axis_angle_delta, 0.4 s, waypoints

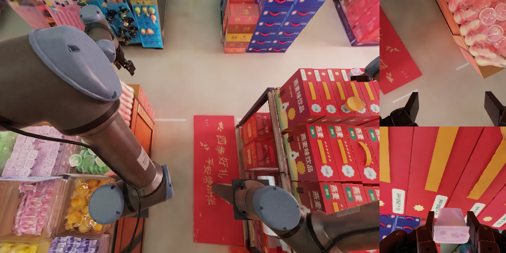R 530 -757 384, 49 12 -86, -26 97 -1, 41. L 613 350 315, 1 0 -100, 46 89 0, 78. Camera 74 -6 1017, 32 2 -95, 2 -100 -2

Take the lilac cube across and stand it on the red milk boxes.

right position: 0.0 0.0 0.0; rotation: 0.14 0.04 -0.99 0.1; gripper: 2.5
left position: -3.4 19.4 -11.7; rotation: -0.01 0.01 1.00 35.7; gripper: 7.8
